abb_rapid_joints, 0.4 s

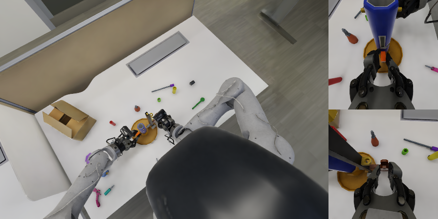R joints -14 -54 -37 -114 47 57 -61, 404 -103 82, 86 12 -49, 13 -99 -1, 22. L joints 11 -49 29 -82 38 -24 21, 391 56 81, 10 -87 -48, -99 -12 1, 12. Camera 189 17 1007, 24 -18 -95, -61 -79 0
T_ROB_R: MoveAbsJ [-13.7,-54.3,-36.6,-113.5,47.3,57.2,-61.0], vmax, fine, tool0;
T_ROB_R: g_MoveTo 22.0;
T_ROB_L: MoveAbsJ [10.7,-48.9,28.9,-81.7,37.8,-24.0,21.4], vmax, fine, tool0;
T_ROB_L: g_MoveTo 12.4;

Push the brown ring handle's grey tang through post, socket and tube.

T_ROB_R: g_MoveTo 4.5;
T_ROB_L: MoveAbsJ [12.2,-50.4,29.0,-79.2,38.4,-23.8,22.7], vmax, fine, tool0;
T_ROB_L: g_MoveTo 0.0;
